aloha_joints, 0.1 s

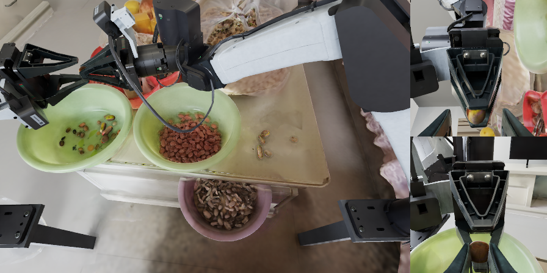R joints 58 139 101 37 -45 0, 238 188 183, -23 97 -1, 97 23 -2, 16. L joints -13 77 15 60 64 91, 235 212 184, 23 -97 -1, -1 1 -100, 40. Camera -68 -20 437, 53 -2 -85, -2 -100 1
[-0.228, 1.338, 0.257, 1.055, 1.111, 1.586, 0.41, 1.010, 2.428, 1.768, 0.641, -0.793, 0.002, 0.16]

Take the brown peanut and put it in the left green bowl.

[-0.238, 1.330, 0.256, 1.048, 1.101, 1.585, 0.36, 1.010, 2.428, 1.768, 0.641, -0.793, 0.002, 0.14]
